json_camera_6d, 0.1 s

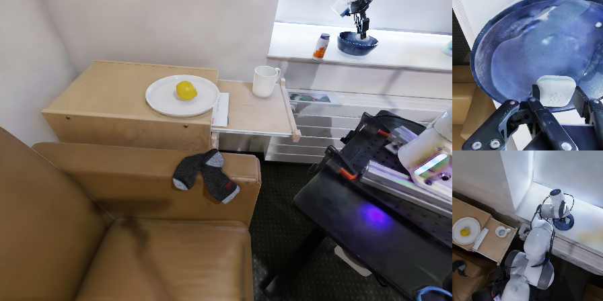R 642 -551 1040, 44 63 64, 7 -73 68, 46. Camera 417, 5 -69 -72
{"arm": {"position": [0.642, -0.551, 1.040], "rotation": [-0.894, 0.258, 0.365, 0.065, -0.733, 0.677], "gripper": 0.046}}

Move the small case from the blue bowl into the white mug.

{"arm": {"position": [0.625, -0.564, 0.981], "rotation": [-0.897, 0.314, 0.310, -0.004, -0.707, 0.707], "gripper": 0.006}}
